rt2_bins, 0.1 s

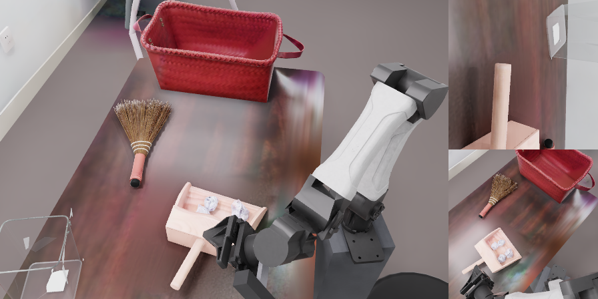R 325 80 108, 81 -19 -55, 51 -25 83, 51. Camera 358 516 837, -8 -68 -73, -99 11 0

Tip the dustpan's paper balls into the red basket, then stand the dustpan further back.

0 129 128 126 128 128 128 81
